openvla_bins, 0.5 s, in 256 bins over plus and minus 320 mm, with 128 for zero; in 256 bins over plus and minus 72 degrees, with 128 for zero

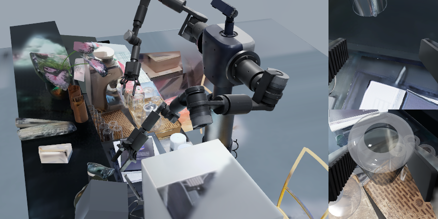R -205 -92 2089, -13 93 -34, -98 -7 17, 51. L -215 256 1658, -60 80 -1, -55 -41 73, 74. Camera 1382, 0 -83 -56

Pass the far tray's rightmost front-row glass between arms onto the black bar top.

128 128 128 128 128 128 115 115 83 187 127 169 157 255
